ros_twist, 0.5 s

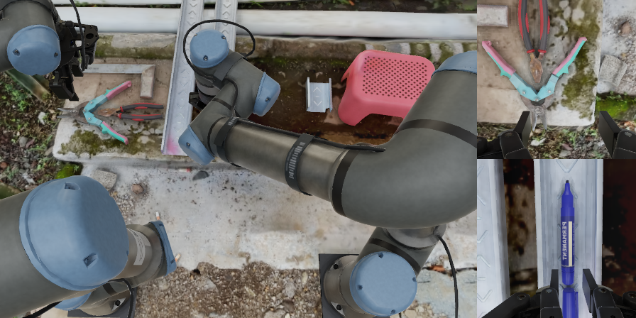R 441 40 86, 9 2 -100, -3 -100 -2, 25. L 437 370 215, -7 6 -100, -100 -5 7, 66. Camera -34 -37 973, 36 2 -93, 2 -100 -1

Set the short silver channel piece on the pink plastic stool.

right_twist: {linear: {x: 0.000, y: 0.000, z: 0.015}, angular: {x: 0.00, y: 0.00, z: 0.00}}
right_gripper: {position: 0.081}
left_twist: {linear: {x: 0.000, y: 0.000, z: 0.000}, angular: {x: 0.00, y: 0.00, z: 0.00}}
left_gripper: {position: 0.066}
